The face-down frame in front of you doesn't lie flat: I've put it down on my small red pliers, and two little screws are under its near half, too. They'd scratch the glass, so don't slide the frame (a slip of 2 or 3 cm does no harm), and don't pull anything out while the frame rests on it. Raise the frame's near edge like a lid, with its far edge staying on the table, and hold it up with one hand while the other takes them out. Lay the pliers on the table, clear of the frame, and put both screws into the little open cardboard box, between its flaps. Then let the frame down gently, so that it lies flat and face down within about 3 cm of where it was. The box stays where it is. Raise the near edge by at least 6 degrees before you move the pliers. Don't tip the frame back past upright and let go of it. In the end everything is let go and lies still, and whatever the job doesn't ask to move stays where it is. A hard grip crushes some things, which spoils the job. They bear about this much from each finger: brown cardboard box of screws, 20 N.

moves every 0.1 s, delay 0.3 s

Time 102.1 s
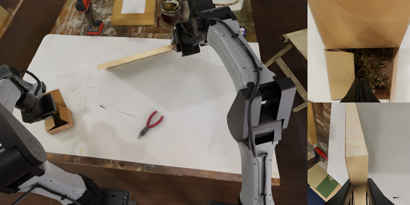C562 R510639377457579543522556420017 L395665325495599515593499537003

R508525466517500504500 L502509500
R506517473511500503500 L502506501
R505519474511500503500 L501504501499499500514
R504523475516499504500 L501503501499499500508
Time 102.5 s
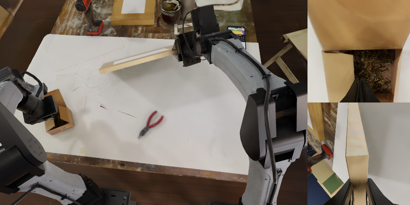C562 R511644372454569556519569431017 L395667325494599516593500537003

R504520479512499503500 L501503501
R504522479510499502500 L502488500
R504526479513499503500 L502474499500500500500
R503523483510499502500 L500472502
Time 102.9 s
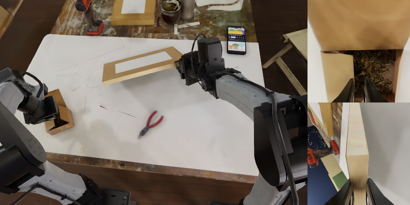C562 R512651365451555568515582444017 L396668325494599516593500537012

R503527485505499501500 L496459508508500505517
R503533486503498500500 L498449506511499507517
R504539486 L499447504511499507508
R504543487497498499500 L499448504512500508517
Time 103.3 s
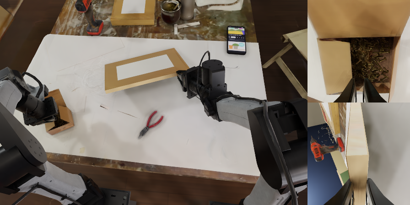C562 R514657359449542575511590457016 L397666322497599512593498537015

R504545487495498498500 L500456502511500507517
R504547486494499498500 L502461500510500506507
R502540488494499498500 L501470501507499505500
R502536489494499498500 L501473500506499504516
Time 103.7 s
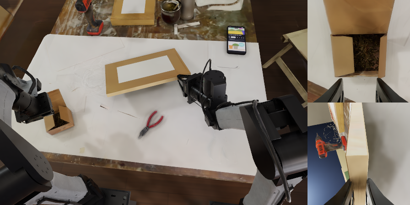C562 R514661357448535578509593464016 L398654321491598520593501537040

R502534490494499498500 L501475500506500504516
R502534490494499498500 L501474501507500504508
R502533490494499498500 L501474501507500504500
R502533490493499498500 L501477501505499503500
